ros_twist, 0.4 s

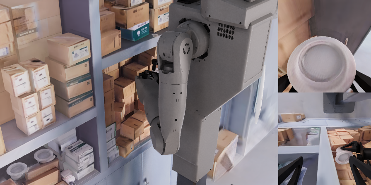R 238 -273 501, 0 4 -100, 3 100 4, 90. L 373 -163 321, 23 -90 -36, -97 -25 1, 76. Camera -806 1328 1284, 58 -65 -49, -75 -67 0

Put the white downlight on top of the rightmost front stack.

right_twist: {linear: {x: 0.000, y: 0.000, z: 0.000}, angular: {x: 0.00, y: 0.00, z: 0.00}}
right_gripper: {position: 0.089}
left_twist: {linear: {x: 0.001, y: -0.002, z: -0.018}, angular: {x: 0.00, y: 0.00, z: 0.00}}
left_gripper: {position: 0.035}
